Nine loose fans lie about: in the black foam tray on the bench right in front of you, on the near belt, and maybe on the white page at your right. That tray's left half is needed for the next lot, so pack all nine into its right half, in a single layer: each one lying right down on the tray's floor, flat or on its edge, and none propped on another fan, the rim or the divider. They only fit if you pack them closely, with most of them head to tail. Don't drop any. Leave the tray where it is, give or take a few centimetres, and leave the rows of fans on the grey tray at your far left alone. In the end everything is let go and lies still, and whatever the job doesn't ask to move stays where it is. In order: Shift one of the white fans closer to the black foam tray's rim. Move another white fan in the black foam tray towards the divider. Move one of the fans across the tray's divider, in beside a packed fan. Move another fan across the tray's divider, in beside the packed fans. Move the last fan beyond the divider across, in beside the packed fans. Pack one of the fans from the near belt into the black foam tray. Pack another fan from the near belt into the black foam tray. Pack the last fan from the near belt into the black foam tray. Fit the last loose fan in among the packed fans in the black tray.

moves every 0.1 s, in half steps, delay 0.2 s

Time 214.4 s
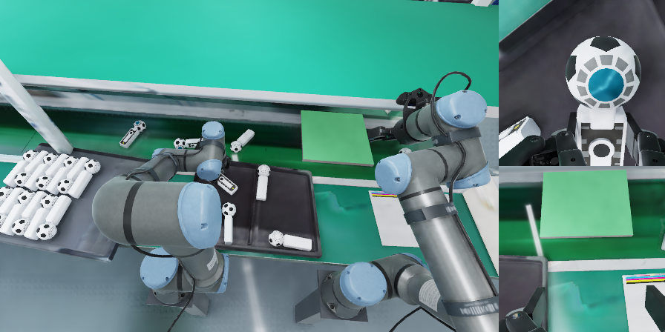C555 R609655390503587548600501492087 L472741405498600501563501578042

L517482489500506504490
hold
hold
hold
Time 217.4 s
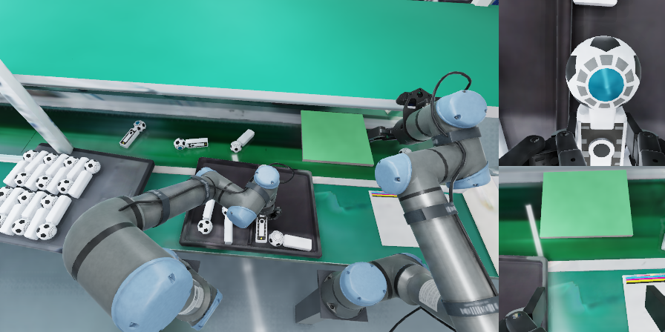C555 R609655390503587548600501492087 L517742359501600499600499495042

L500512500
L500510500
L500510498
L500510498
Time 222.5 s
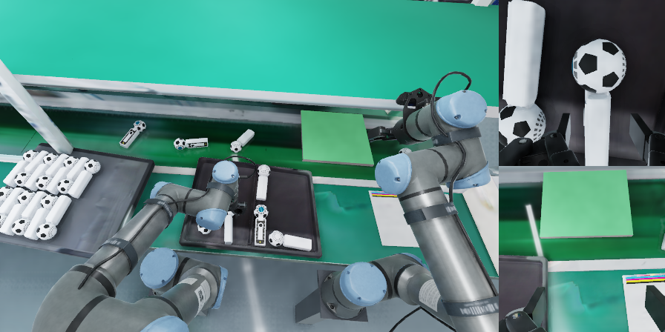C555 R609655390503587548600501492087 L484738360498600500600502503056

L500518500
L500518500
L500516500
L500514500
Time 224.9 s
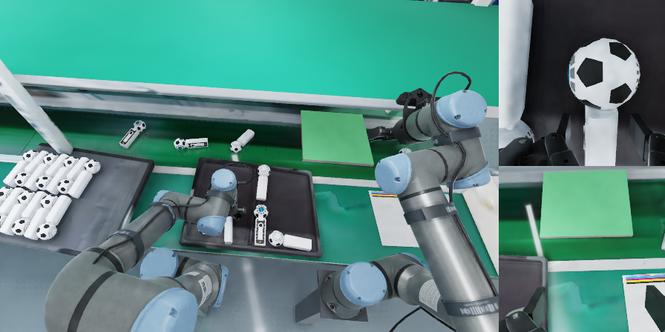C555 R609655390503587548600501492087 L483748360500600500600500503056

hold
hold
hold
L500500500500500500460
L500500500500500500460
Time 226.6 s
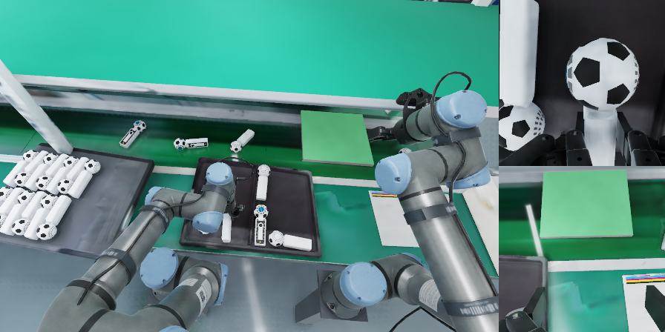C555 R609655390503587548600501492087 L483736357505600500600495496030

hold
hold
hold
hold
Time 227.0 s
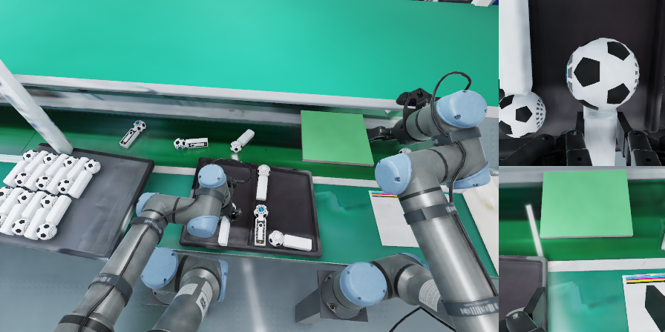C555 R609655390503587548600501492087 L483733353509600499599491489030

L506496504500508500490
L523486513502526502490
L549476524502552504490
L581470532502578506490
L613472533502598508490
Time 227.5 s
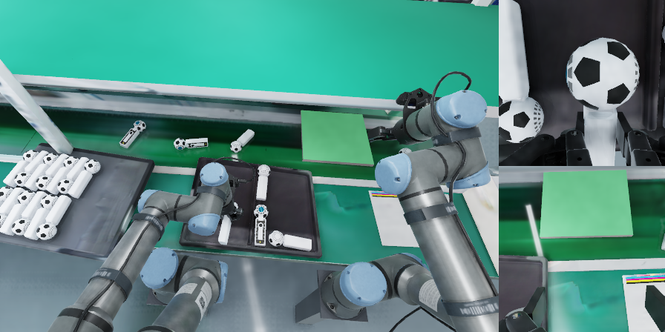C555 R609655390503587548600501492087 L486732355508600499597492479029

L643480528504612508490
L667496517504616508490
L680512500504614508490
L681526480502608508490
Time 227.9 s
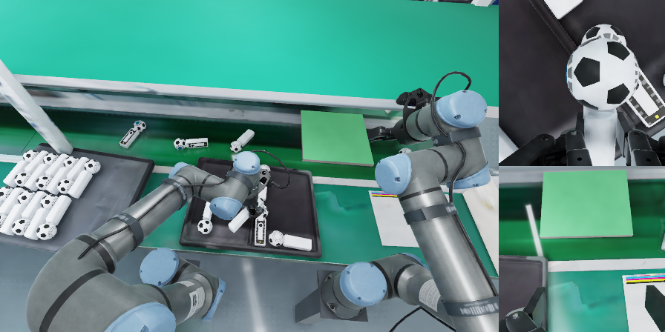C555 R609655390503587548600501492087 L507728360502600498567497426030

L664534463502594506490
L634534460502574504490
L586524468502546502490
L539512486500522502490
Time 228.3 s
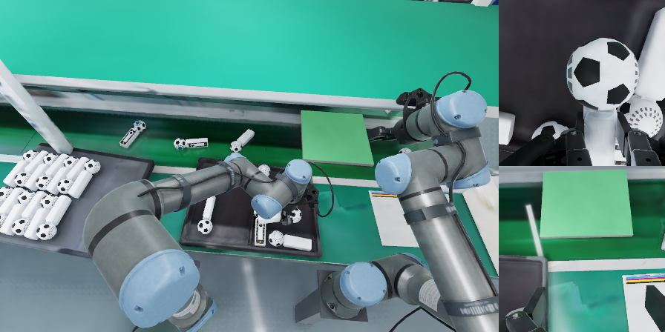C555 R609655390503587548600501492087 L541733355496600500503500400030

L508502496
hold
hold
hold
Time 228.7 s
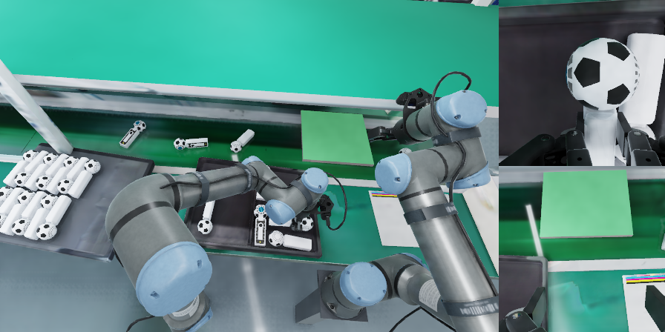C555 R609655390503587548600501492087 L546734353495600500493500400029

hold
L502510500500498496490
L504520500500500494490
L502520500500500494490
L500520500
L498520500500500496490
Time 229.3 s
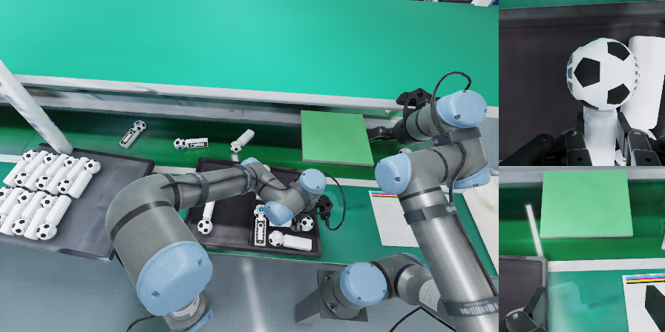C555 R609655390503587548600501492087 L546736354498600501494500400029

L500522500
L498520500
L500518500
L498520498
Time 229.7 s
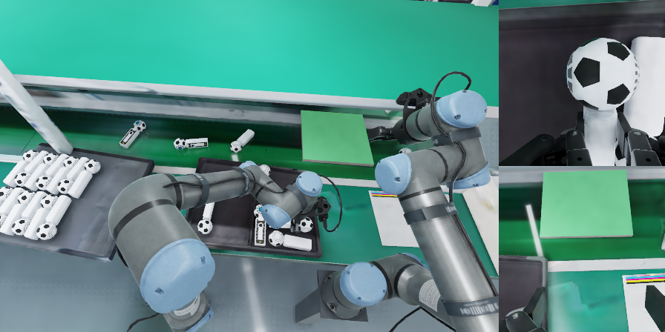C555 R609655390503587548600501492087 L546739354500600501493501400029

L498518498
L498516498
L498514498
L498514498
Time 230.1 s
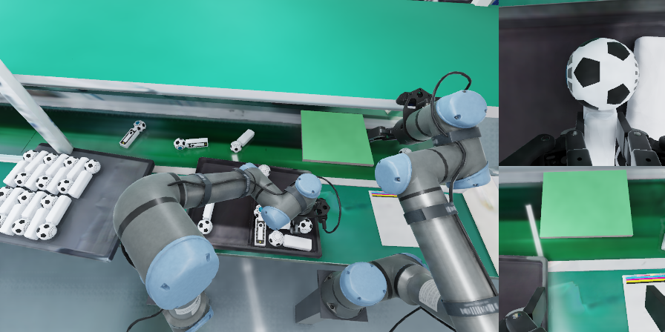C555 R609655390503587548600501492087 L546742354500600501493501400029

L498514498
L500512500
L500512500
L498510498
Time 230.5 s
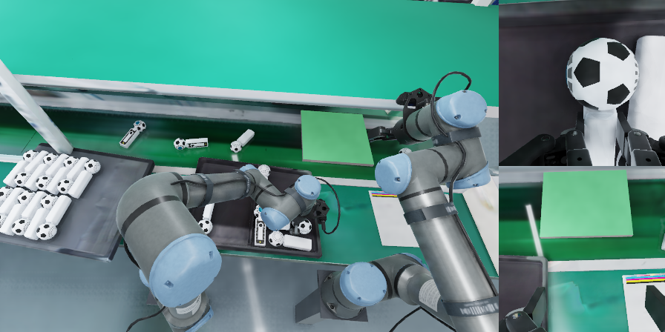C555 R609655390503587548600501492087 L546744354500600501493501400030

L498510498
L498508498
L498508498
L498508496
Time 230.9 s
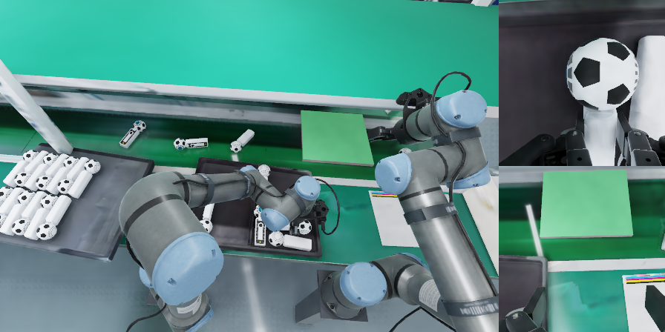C555 R609655390503587548600501492087 L546745354500600501493501400030

L498508496
L498508496
L498508498
L498508496
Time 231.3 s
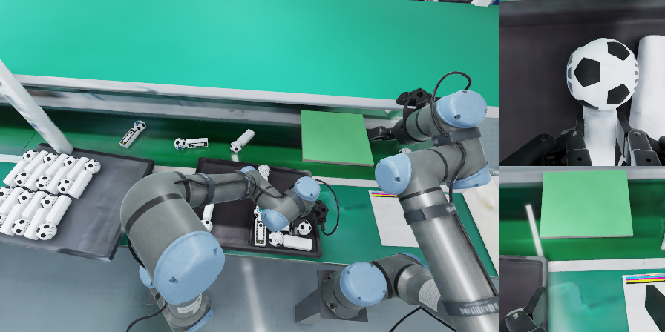C555 R609655390503587548600501492087 L546746354500600501493501400030

L498508496
L498508494
L498508496
L498506496
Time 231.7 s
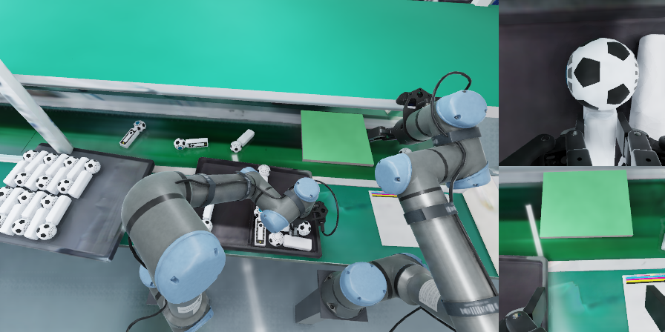C555 R609655390503587548600501492087 L546747353500600501493501400030

L498504496
L500504498
L500504498
hold
hold
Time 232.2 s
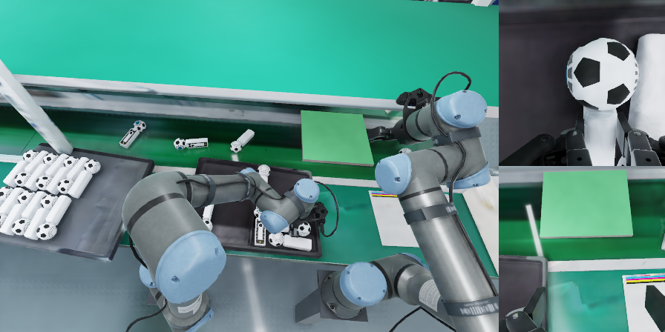C555 R609655390503587548600501492087 L546748353500600501493501400030

hold
L500500500498500500514
L500500500498500500507
L500500500500500500507
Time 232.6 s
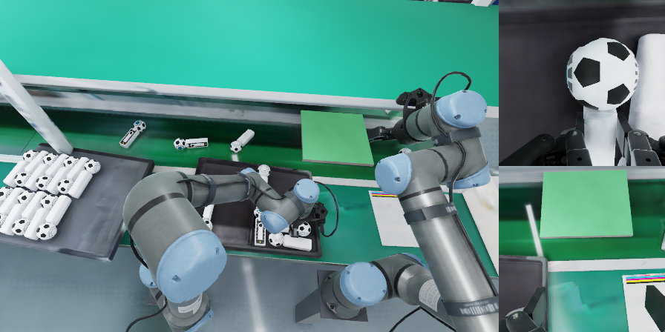C555 R609655390503587548600501492087 L546748353500600500493500400030

hold
L500486500
L498474500
L488456505496496494500
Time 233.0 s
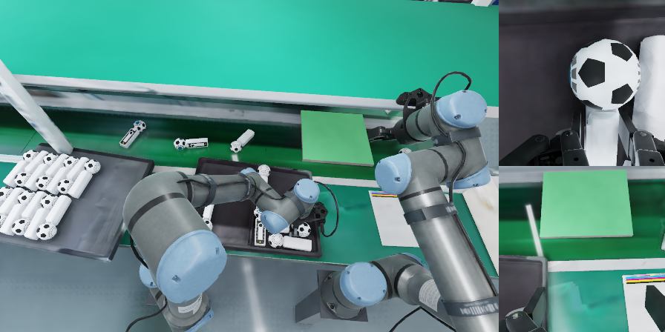C555 R609655390503587548600501492087 L546748353500600501493501400036

L475450513493492488500
L449444526491488482500
L433444531491486480500
L451462524495490488500
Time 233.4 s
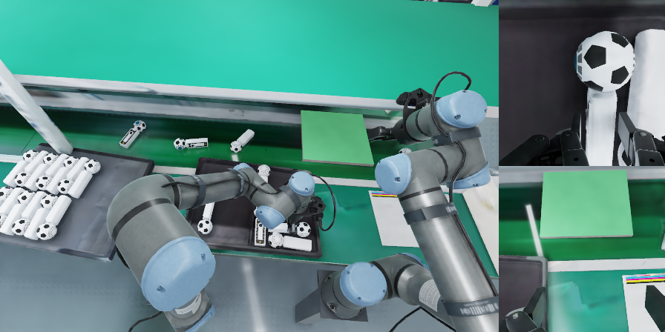C555 R609655390503587548600501492087 L542740355506600497497497400036

L480482509496496494500
hold
hold
hold
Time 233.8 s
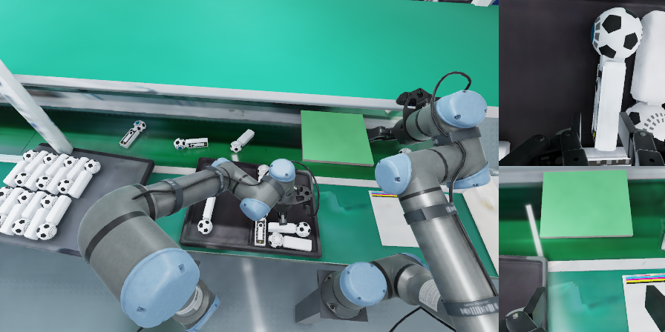C555 R609655390503587548600501492087 L536735357512599494501494400036

hold
L488498507500494502500
L453494526502476504500
L402488548502450508500
L355484560502426510500
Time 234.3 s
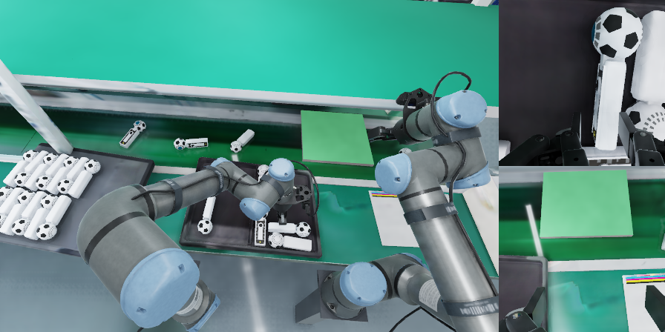C555 R609655390503587548600501492087 L533734359511599495506494400036

L321486558501408512500
L302492543503396514500
L295498523503390516500
L306504501501390514500
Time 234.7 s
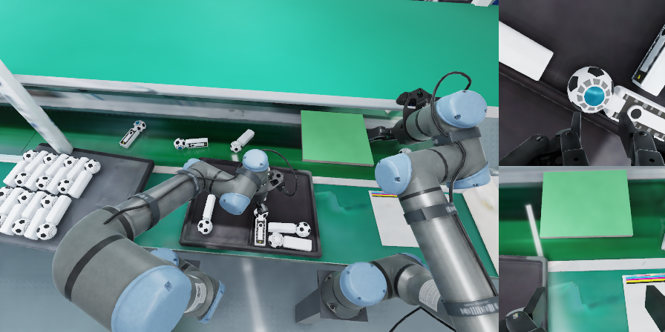C555 R609655390503587548600501492087 L508732368506600500549497413036

L327510482501398514500
L357514472501412512500
L393514471502432510500
L437510481502456506500
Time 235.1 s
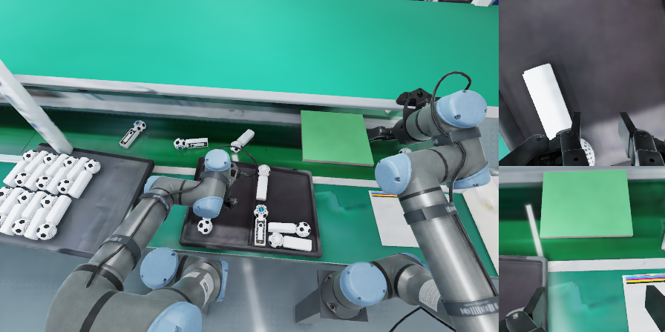C555 R609655390503587548600501492087 L474733368496600502593505463036

L474504491502480502500
L494500498
hold
hold
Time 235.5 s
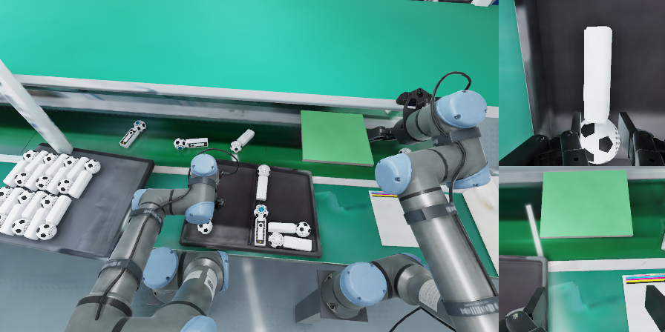C555 R609655390503587548600501492087 L463735365492600501599508488036

hold
hold
L498512500498500496520
L496522502498500492520
L496520502498500492518
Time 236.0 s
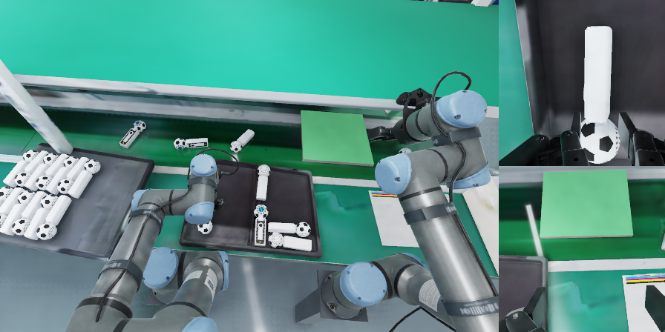C555 R609655390503587548600501492087 L463735365492600501599508488037

L498516502500500494506
L498518500500500492500
L498520500500500492500
L500518500
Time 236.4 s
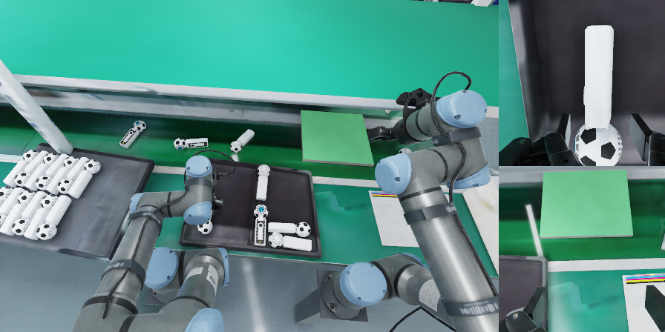C555 R609655390503587548600501492087 L462738365497600501599503488056

L500516502
L500516500
L500516500
L500514500
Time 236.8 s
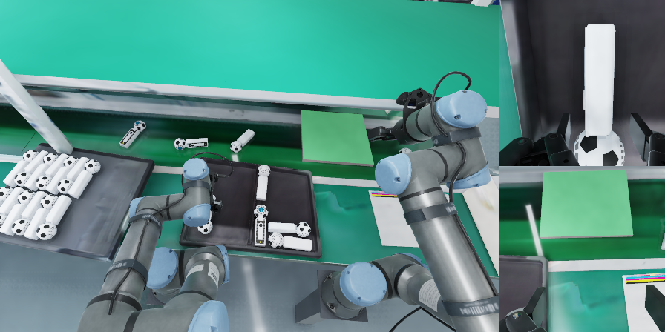C555 R609655390503587548600501492087 L462741365499600501599501488056

L500514500
L500510500
L500510500
L500510500
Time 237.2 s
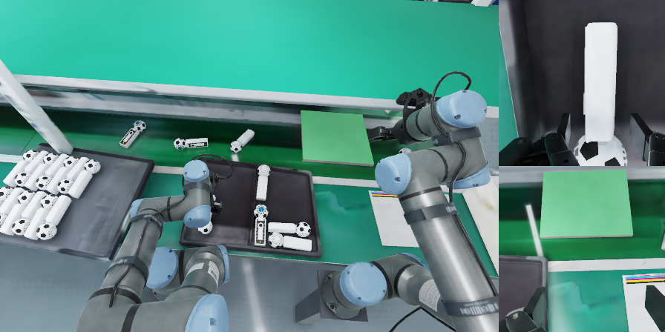C555 R609655390503587548600501492087 L462744365499600501599501488056

L500510500
L500508500
L500508500
L500506500
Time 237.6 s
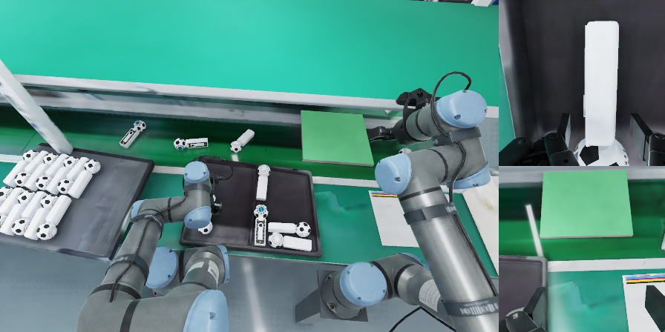C555 R609655390503587548600501492087 L462745365499600501599501488056

L500506500
L500506500
L500506500
L500506500
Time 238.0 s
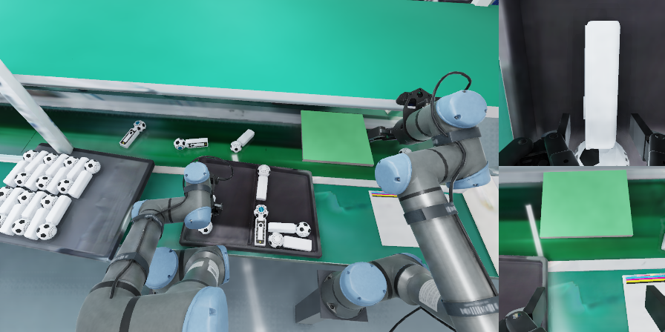C555 R609655390503587548600501492087 L462746365499600501599501488056

L500506500
L500506500
L500506500
L500506500
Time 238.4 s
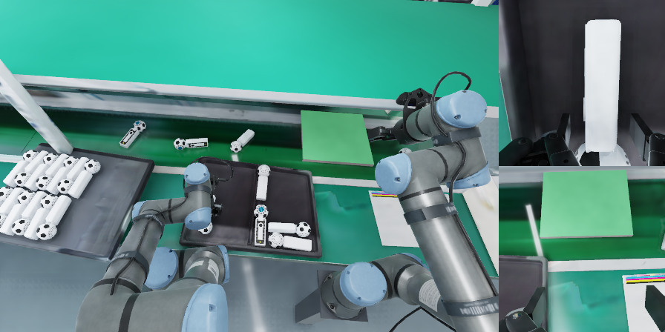C555 R609655390503587548600501492087 L462747365499600501599501488056

L500506500
L500506500
hold
hold
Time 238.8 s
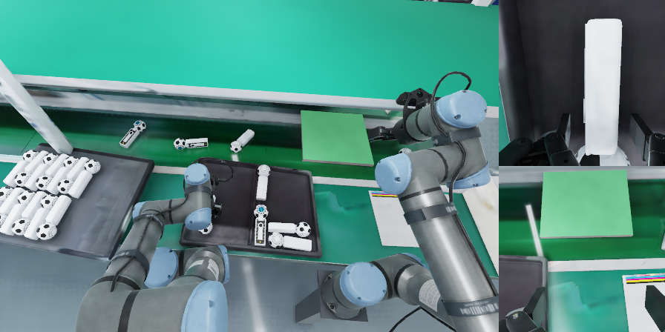C555 R609655390503587548600501492087 L462748365499600501599501488056

hold
hold
L500500500500500498460
L500500500500500498460
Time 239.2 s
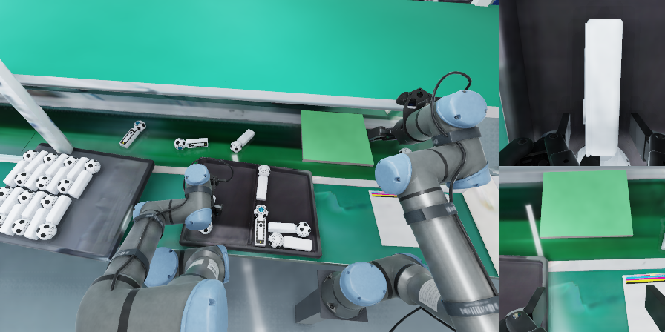C555 R609655390503587548600501492087 L462749365499600501599501488056

L500498500500500500460
L500498498500500500461
L500498500500500500470
L500498500500500500470
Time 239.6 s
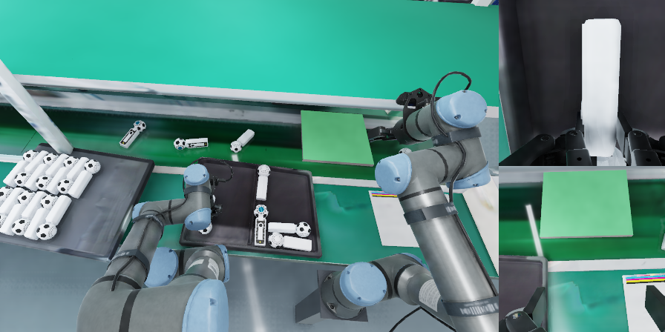C555 R609655390503587548600501492087 L462749365500600501599500488030

L502482500500500500470
L500464502
L510436500500508502490
L520424499500514504490
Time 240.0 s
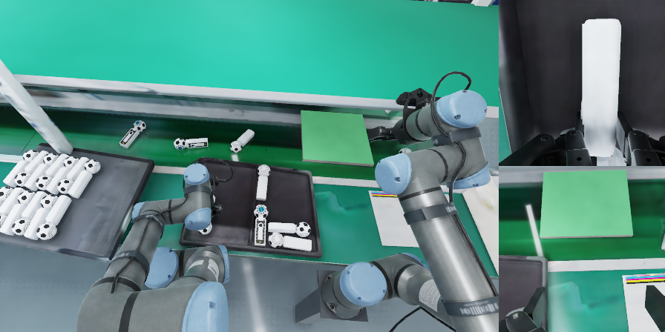C555 R609655390503587548600501492087 L462747365500600500599500488030

L556416492502528506490
L585424488502534506490
L569452489500526504490
L528480495500510502490
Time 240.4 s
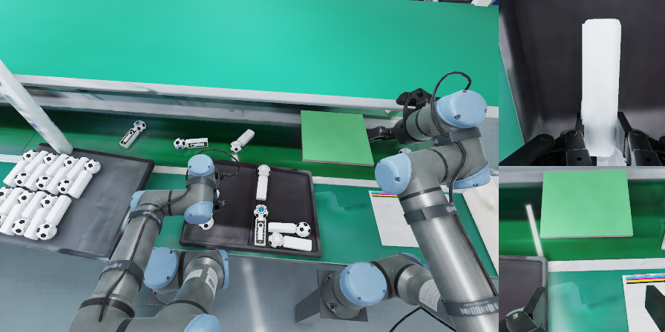C555 R609655390503587548600501492087 L471732364497600501596503473030

hold
hold
hold
hold
